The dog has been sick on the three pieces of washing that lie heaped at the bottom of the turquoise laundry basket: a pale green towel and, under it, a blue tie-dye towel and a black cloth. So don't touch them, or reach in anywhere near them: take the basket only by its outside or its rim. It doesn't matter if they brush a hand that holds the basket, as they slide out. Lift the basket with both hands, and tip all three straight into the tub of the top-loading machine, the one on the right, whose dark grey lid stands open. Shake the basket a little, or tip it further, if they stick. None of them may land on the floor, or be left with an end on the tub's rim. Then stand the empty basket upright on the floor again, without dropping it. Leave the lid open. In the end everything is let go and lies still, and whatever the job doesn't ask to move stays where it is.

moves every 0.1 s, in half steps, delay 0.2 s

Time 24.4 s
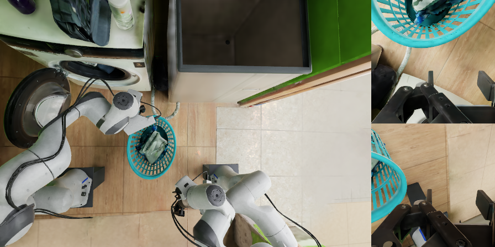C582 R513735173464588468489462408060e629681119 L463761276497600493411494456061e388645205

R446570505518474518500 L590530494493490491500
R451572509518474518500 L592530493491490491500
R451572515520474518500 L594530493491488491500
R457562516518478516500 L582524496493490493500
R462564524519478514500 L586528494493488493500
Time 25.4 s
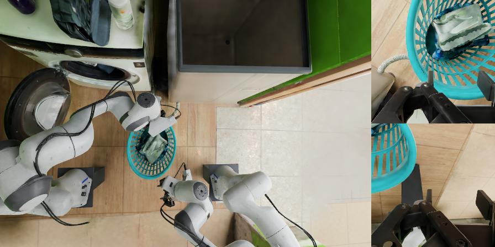C582 R498760176455586476523485404060e617673120 L491773267507597478416494446061e395656224

R483544536515482511500 L564520500493490495500
R483540538515480511500 L562518500493490493500
R485534534513482511500e445478515 L555514503495492494500
R487530533511484509500e447476517 L551512503495492494500
R489526531509484509500 L545508504495492494500
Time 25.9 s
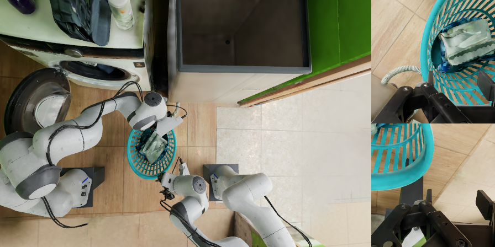C582 R496768181452585478534494406060e609671121 L500777265511596474418494443061e399661230

R490522527507486509500 L541506504497492494500
R490520525507486507500 L537504505497492494500
R490514519507490507500 L531500505498494496500
R492512517507492505500 L527498506498494496500
R492512517507492507500 L527498506498494496500
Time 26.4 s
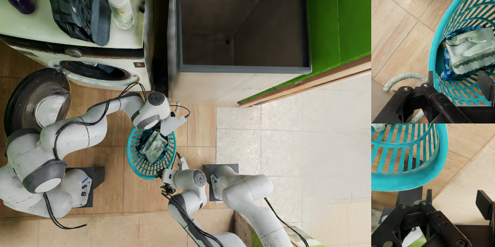C582 R497773187451584477543501410060e602668123 L506779263514594471419494441061e401665233

R492512519507492507500 L527498506498494498500
R494514523507492507500 L526500504
R496512520505494506500e473486515 L524500504
R495508514502494504500e479488514 L518498504
R495506511 L515496507
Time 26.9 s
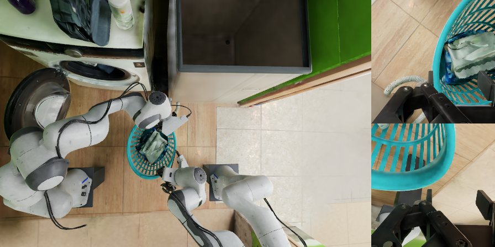C582 R496775189449583477546504412060e599667124 L508780263516594469420494440061e402666235

R495504509 L513494509
R493502507 L511494509
R493500507 L511494509
R493500507 L511494505
R492500505 L506496503
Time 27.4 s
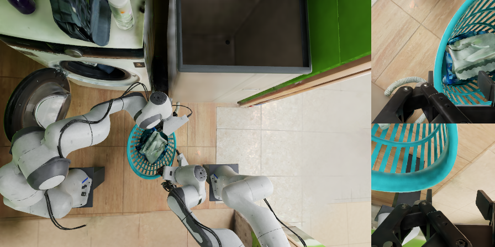C582 R497776190449583476548504412060e597665126 L510780263516594469420494440061e403667235

R492500501
R494498501
R496498498
hold
hold
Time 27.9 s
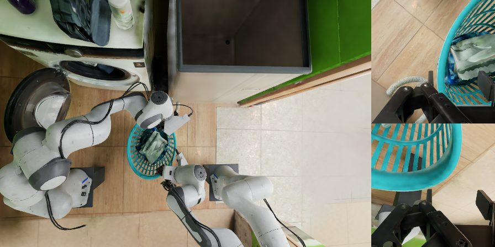C582 R496776190449583477549506413060e596665126 L511780264516594470421494439061e404667234

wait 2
R500530502 L498530500
R499560506 L496558504
R499584508 L497586506
R497594508 L501602508
R495586509 L501600508
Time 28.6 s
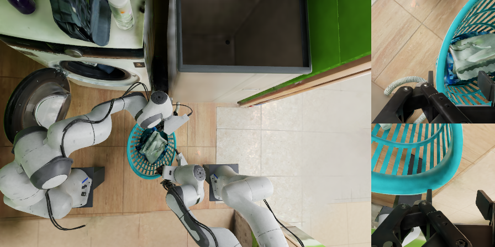C582 R496778190448583477548506413060e594665126 L510782264516594469421493439061e404668235

R492576505 L503590508504504496500
R492564503 L503576510506506495500
R494554501 L503560510508506497500
R494544501 L503548510508506497500
R496536500 L505538510508506497500
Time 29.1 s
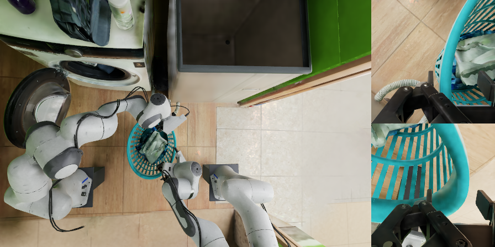C582 R496796192449583477548505412060e577667129 L509800263517593467423491437061e408676240

R496528502 L505530512508506497500
R496524504 L505526512508506497500
R498522504 L503526512508506497500
R499520506e481522492 L503524510506508497500
R499522506e481522490 L503526510506508497500
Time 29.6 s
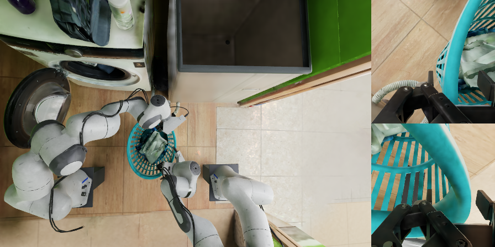C582 R496802191449583477547505412060e572669130 L510806263517593467423492437061e410679242

R499520506 L503524510506506497500
R497514506 L503518512508506497500
R499508506 L503512510508506497500
R499504506 L503506510508506497500
R499504506 L503504510508506499500
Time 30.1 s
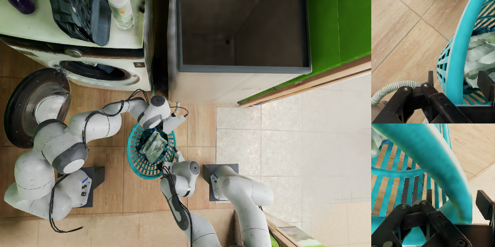C582 R496806191449583477547505412060e569671131 L510810264517593467423492437061e411681243

R499504506 L503504510508506499500
R499504506 L501504510508506499500
R501502506 L501504506506504497500
L500502504
hold
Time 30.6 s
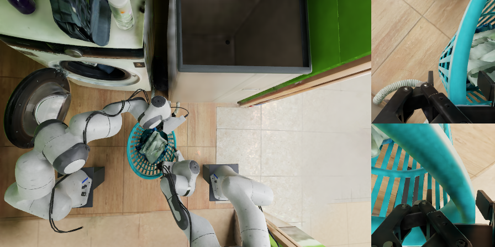C582 R495806191449582477548505413060e568672130 L510810264517594469422493438061e411682243

L496502498
L496502498
R500498496 L496502498
L496502498
L496502498
L496502496
L496502496
L496502496
R500498496500502500460 L496502496498500500460
R500500496500502500460 L496502496498500500460
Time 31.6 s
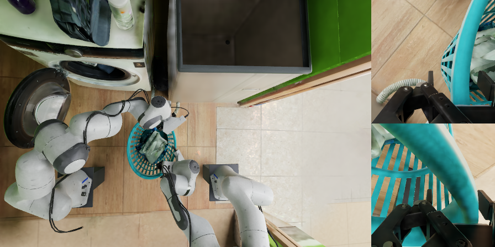C582 R495806192449583477549506413060e568673129 L511810265517594470421495439061e411682243

R502500496500502500460 L496502496498500500460
R502500498500502500460 L496502496498500500460
R502500500500502498461 L496502496498500500460
R504500502500502498470 L496502496498500500468
R504500502500502498479 L496502496498500500477
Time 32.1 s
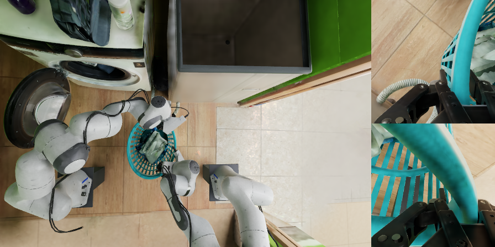C582 R495806191448582477548506413030e568673129 L511810265517594470421495439032e411682243

R504500498500500498488 L496502498498500502486
R504500498500500498491 L492502499498500502492
R504500498500500498491 L492502499498502502492
R504500498500500498491 L492502499498502502492
R504500498 L492502499
R504500498 L492502499
R504500498 L492502499
R504500498 L492502499
R494478480501506492491 L494470478500506496492
R482456461503510486491 L496440458501510488492
R476428440506514483491 L496402434505514486492
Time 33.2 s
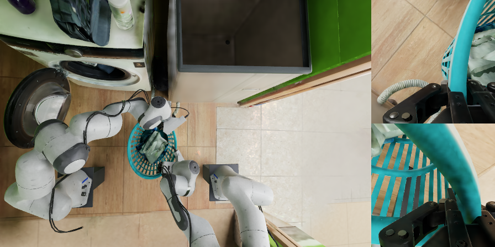C582 R495806192448583478548506413008e570673129 L511810265518594470421496439008e411681242

R471404428507516485492 L493366422511516485492
R473390426509516491492 L491340423517514488492
R478414454508514497492 L481366452518510494492
R478414458508514501492 L480362458520508498492
R483408465510516503492 L487356463520510500492
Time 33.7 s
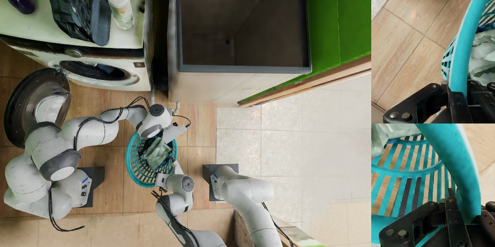C582 R492796180457589485544506410008e584666128 L514798251524592469417503445008e407673238

R485396465513518505492 L496338458522512502492
R488382479517520506492e619488505 L507320469525514506492
R493410493513516507492e592498499 L501356486523510506492
R497408508515516509492 L508350501525510506492
R502396526515520509492 L523342512520514504492
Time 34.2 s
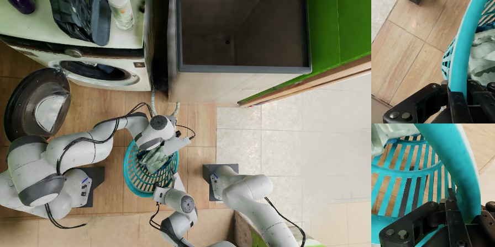C582 R489781171456590494538512408007e601661131 L516778241522594475413507451008e404660225

R506376538517524506492 L538322517518518504492
R505398534513520507492 L534350515516516503492
R509388533511522505492 L543346512514520499492
R513380531508526501492 L553340505512524495492
R513400527508524501492 L545364506510520495492
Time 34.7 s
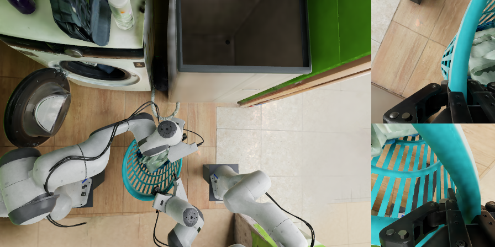C582 R489767173455589502531518407007e613661131 L520760240518596481410509457008e403654217

R515390531508528495492 L554352501507526489492
R515382533505534489492 L564342496504530484492
R511400529505528491492 L552364497503526486492
R512400539507532485492 L556352499502532478492
R512402547508536477492 L562340498501536472492
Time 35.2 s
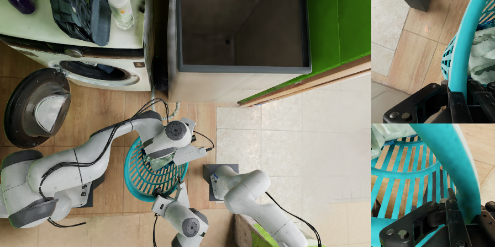C582 R491751176460591508520517404007e622668126 L529740239521596482406514469008e404654215

R510418541506532481492 L550362499502530474492
R510426547510530481492 L543362504504528474492
R511432549512528481492 L537364505506526473492
R515432553516528478492 L541356504507528471492
R514438545514524481492 L533370505506524475492
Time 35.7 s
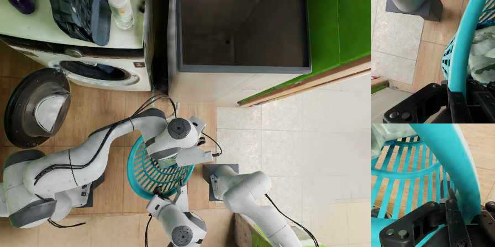C582 R492741182473595513508516402007e618671123 L537725239530593480405526483008e405654215

R519440550518524480492 L529364507510522475492
R521440556520524478492 L529358509512522473492
R526440564524524476492 L529346511515524470492
R523446556522522480492 L523360510512520475492
R526446562524522478492e455510490 L521356510514520473492
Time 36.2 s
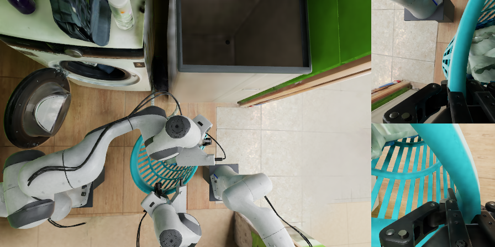C582 R494736189486597520500521402007e610671121 L543712240538590480408538495008e404654215

R530446565526522476492e453510490 L521350510515520470492
R537442571528524473492 L523338510519522468492
R531450557522520478492 L518356504516516472492
R528456544518516482492 L512376503512512477492
R538454543518518480492 L516370499512514475492
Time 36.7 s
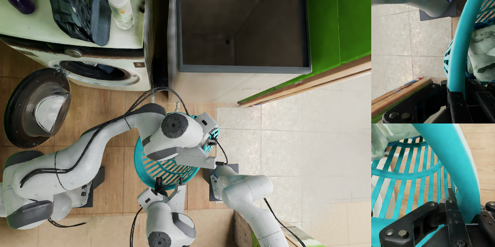C582 R496731198498596529495528404007e603670121 L546700243545588483412547507008e404654214

R549446550522522474492 L522354496513516469492
R562438563523524468492 L528332497515520462492
R555446555521522472492 L522348498513516467491
R544452544520518478492 L514368499510512473491
R548448546520520476492 L514364495509514471491
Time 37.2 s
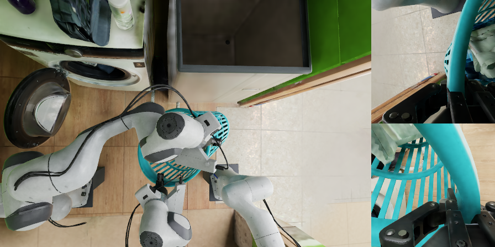C582 R500727205510593535492535407007e597670121 L549688244553583485418555517009e404653214

R561438551521522472492 L517348492511518467491
R558442545520520474492 L517356492509516469491
R567436552521522470492 L518344494511516465491
R558442543520520474492 L513360493509514469491
R569434550521522470492 L515348493511516465491
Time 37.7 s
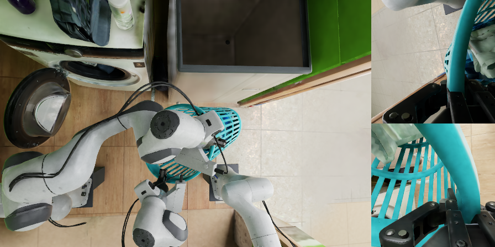C582 R505723211521590538490541409007e592670122 L552677245559579485425561524009e404653213

R577426555523524468492 L517334492513518463491
R571432548521520472492 L513350491511516467491
R577426551523522468492 L513340491511518463491
R568434542519520472492 L511360491509516467491
R589414554523524464492 L511328489510520459491
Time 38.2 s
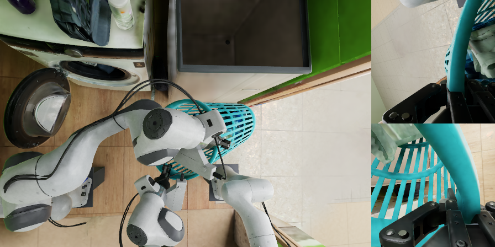C582 R510718217532585542489547412007e587670123 L554666246567573486433567533009e404653213

R580422545521522468492 L509344491509518463491
R600402557524526458492 L509314491512522455491
R587414546521520464492 L505338491508518461491
R602394559522522456492 L498312496510520453491
R586406544519518464492 L494338497506516459491
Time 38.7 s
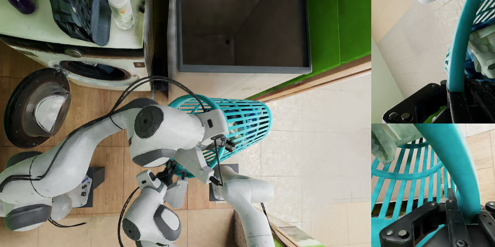C582 R517712223545578544489554416007e583670124 L556653246574566485444572542009e404654214

R602386557522522454492 L488312501510518453491
R586402542519518462492 L487338495506516459491
R598380557522522454492 L476314502509518451490
R582396543518518460492 L478342500506514459490
R594376556522520452492 L467318507508516451490
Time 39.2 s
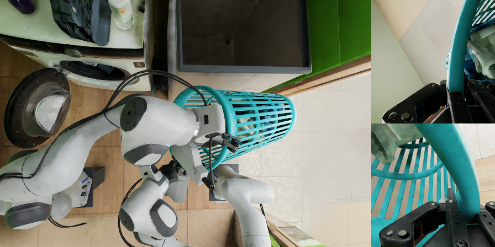C582 R525703231558568546493560420007e578670126 L556638248582555483459576550010e404654215

R580390541518518460492 L470342501504514459490
R590370556522520452492 L455322508508516451490
R578386541520518460492 L460346502504512457490
R586366556524520452492 L447326509508514451490
R572382540522518460492 L454350498506512459490
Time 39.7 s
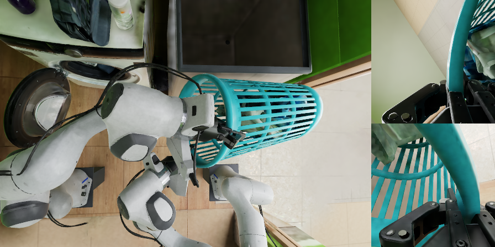C582 R533694241569555547500565424007e572670129 L553624252589542482474579556010e402654216

R578362557528518453492 L442334499512514453490
R566378540527516461492 L449356493508510461490
R574360559532516455492 L439342496514512455490
R562378542529514463492 L447364491511508463490
R561374553533512463492 L447366489515508464490
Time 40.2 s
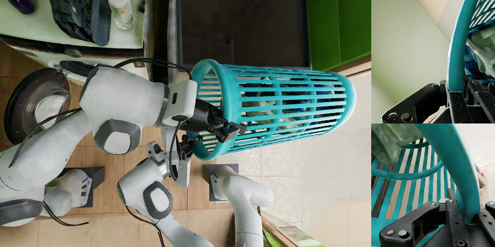C582 R539685250579540547508569428007e566671133 L548611256594528480490577562011e399653217

R560374557537510464492 L448372485519506466490
R562370565543510464492 L448370481523504464490
R561378553539510468492 L454382478519504468490
R560382559541508470492e462532502 L462392475521502472490
R556388563546506474492 L468402475524500474490
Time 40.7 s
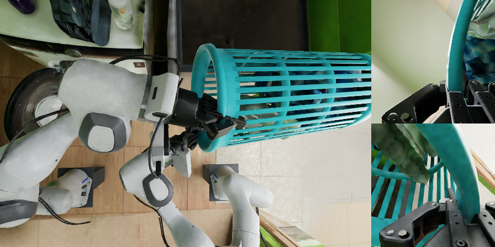C582 R543675261583525550516575436007e561671136 L543601259596519481501570571011e396652217

R557386575548504473492 L470404477526500474490
R554392559542504476492 L472410479520500476490
R550394564542502478492 L474414482520498478490
R548394568544500480492 L479420486522498480490
R548392580546500482492 L481422490524496480490
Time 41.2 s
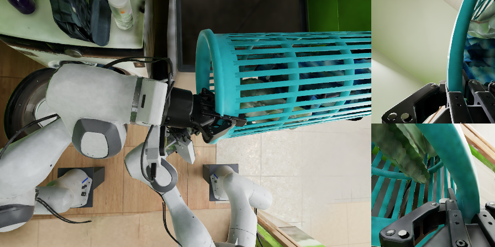C582 R547669275583511555523583449007e557673139 L542597260598515486503558582011e394650215

R544396564543500482492 L481422488518496480490
R542394566539500482492 L482422500516494480490
R541394571538498480492 L483422508514492481490
R542390580538498480492 L483420516516490478490
R540396563534500481492 L483422512512492479490
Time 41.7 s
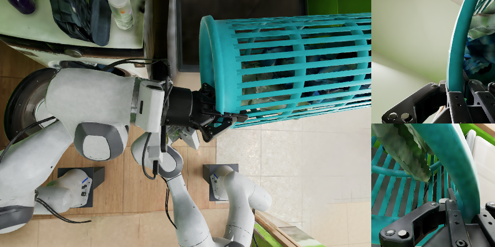C582 R549665288580500560528588462008e552674143 L542595263599513491502545589011e394650214

R548398564528502477492 L481422528506494475490
R552400567523502472492 L476420544503494470490
R559400577521502468492 L472418563501494466491
R558404559519504472491 L471420557499496468491
R568404558517504468491 L466420569496498462492
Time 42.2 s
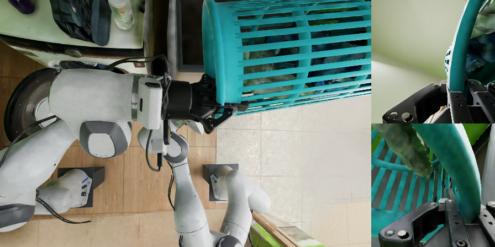C582 R550661301576492564534590471009e547674149 L542595268599510497499539592009e394651215

R576402557515506464491 L463420578492500457492
R586400562512506459491 L462420588490500453492
R575402547513508465491 L462422572490502459492
R579402547511508463491 L463426576488502457492
R585402546510508461491 L465430580488504455492
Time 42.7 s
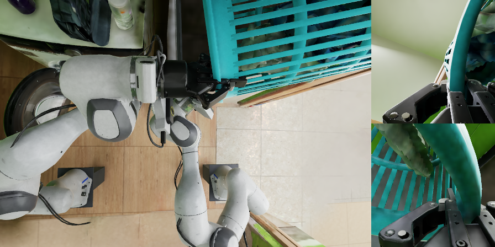C582 R558659317571481567548584473009e542674159 L542595283600495501501539592008e396655222

R593398552510510457491e460528564 L466434588487506451492
R582400539511510463491e465528555 L467434573488506457492
R582388535513508463491 L466430569488506455492
R583372532514508459491 L466424563490506453492
R568374518517508466491 L466422543490506459492
